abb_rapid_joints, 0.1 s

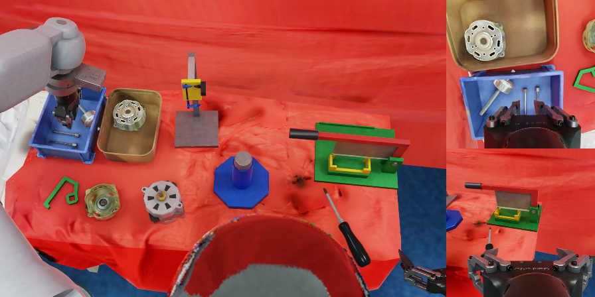R joints -120 74 71 134 21 -32 -39, 297 -343 141, 78 23 -58, 26 -97 -3, 102. L joints 141 42 -66 -72 -22 13 59, 529 457 77, 1 17 -98, -100 9 1, 26. Camera -33 21 1107, 46 5 -89, 12 -99 0
T_ROB_R: MoveAbsJ [-120.4,73.5,71.4,134.0,20.5,-31.9,-38.6], vmax, fine, tool0;
T_ROB_R: g_MoveTo 101.8;
T_ROB_L: MoveAbsJ [140.5,42.2,-66.3,-72.2,-22.2,12.7,59.2], vmax, fine, tool0;
T_ROB_L: g_MoveTo 25.8;

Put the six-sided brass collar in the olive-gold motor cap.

T_ROB_L: MoveAbsJ [135.8,41.3,-66.0,-74.2,-21.6,13.1,62.2], vmax, fine, tool0;
T_ROB_L: g_MoveTo 36.2;
